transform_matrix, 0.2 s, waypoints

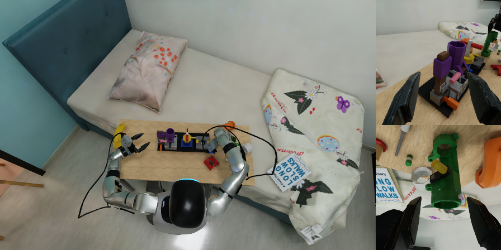R 366 -232 228, 23 -44 -87, 87 48 -1, 58. L 329 218 263, 66 -75 0, -75 -66 0, 60. Camera -105 -14 1226, 48 1 -87, 6 -100 2
right matrix: -0.426 0.875 0.231 0.366 0.758 0.484 -0.437 -0.232 -0.494 -0.011 -0.870 0.228; gripper: 0.058
left matrix: 0.000 -0.748 0.664 0.329 0.004 -0.664 -0.748 0.218 1.000 0.003 0.003 0.263; gripper: 0.060

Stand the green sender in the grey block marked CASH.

right matrix: -0.427 0.871 0.242 0.369 0.751 0.491 -0.442 -0.231 -0.504 -0.007 -0.864 0.229; gripper: 0.059
left matrix: 0.002 -0.744 0.668 0.329 0.000 -0.668 -0.744 0.220 1.000 0.002 -0.002 0.263
